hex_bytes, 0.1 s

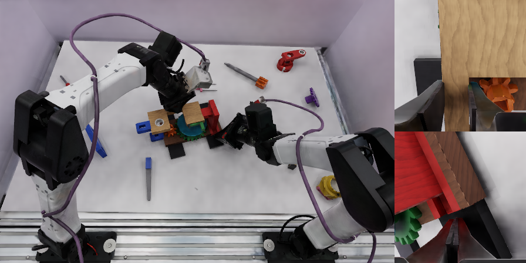R 93 679 337, -48 66 58, 67 70 -25, 0. L -40 600 395, 48 87 13, 27 -1 -96, 18. Camera 704, 3 89 46, 100 -3 0

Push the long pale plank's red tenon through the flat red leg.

800800800800800800FFF7FB8027FE800800800FFF
